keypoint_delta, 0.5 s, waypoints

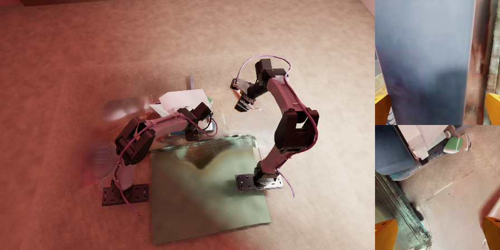R 236 794 544, -43 88 18, 39 0 92, 83. L 11 909 460, 6 93 38, 8 37 -93, 92. Camera 948, -1 89 46, 100 2 0

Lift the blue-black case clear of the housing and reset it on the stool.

R500500500498500496502500504 L499499502500498511499496501
